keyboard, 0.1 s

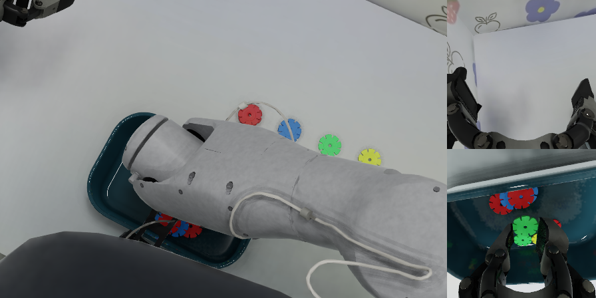R -68 991 108, -6 100 -7, -81 -1 59, 30. L -236 794 380, 48 58 66, 80 3 -60, 121. Camera 1037, 0 98 18, 100 0 0

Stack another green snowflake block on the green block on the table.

R> r15 w1 x6
